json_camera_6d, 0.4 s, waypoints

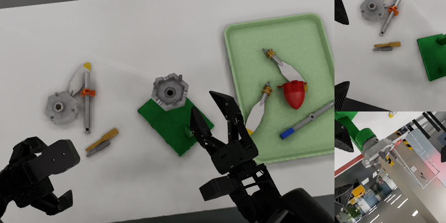R 77 -27 971, -45 -84 29, 56 -52 -64, 60. L -224 123 946, 21 -1 98, 49 87 -9, 95. Camera 1082, 0 -29 -96
{"right": {"position": [0.077, -0.027, 0.971], "rotation": [-0.693, 0.130, -0.709, 0.561, -0.520, -0.644], "gripper": 0.060}, "left": {"position": [-0.224, 0.123, 0.946], "rotation": [0.850, -0.494, -0.186, 0.485, 0.870, -0.090], "gripper": 0.095}}

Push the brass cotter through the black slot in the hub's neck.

{"right": {"position": [0.093, -0.041, 0.973], "rotation": [-0.832, 0.259, -0.490, 0.348, -0.443, -0.826], "gripper": 0.060}, "left": {"position": [-0.211, 0.117, 0.958], "rotation": [0.947, -0.213, -0.242, 0.199, 0.977, -0.080], "gripper": 0.055}}
